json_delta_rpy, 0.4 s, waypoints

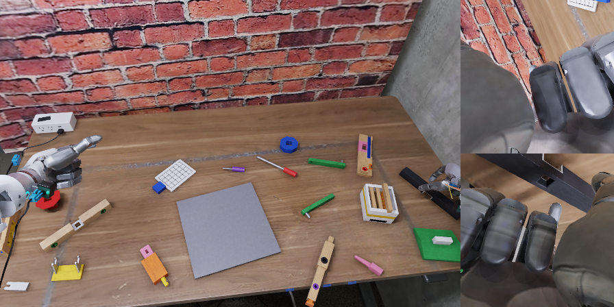R 509 -627 53, 23 14 -96, -43 90 3, 43, tips -61 -140 232, -59 -193 232, -26 -147 132, -5 -150 127, 11 -158 120. L 579 301 308, 28 -92 -28, 51 39 -77, 94, tips -86 117 216, -89 227 214, -34 149 120, -14 153 120, 4 157 115. Camera 41 66 873, 64 -10 -76, -15 -99 0

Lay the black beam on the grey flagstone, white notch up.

{"right": {"position": {"x": 0.4, "y": -5.8, "z": -5.5}, "rotation": {"roll": -1.7, "pitch": -0.4, "yaw": 0.0}, "grip": 0.45}, "left": {"position": {"x": 0.2, "y": 0.0, "z": 0.2}, "rotation": {"roll": -0.1, "pitch": 0.1, "yaw": 0.0}}}
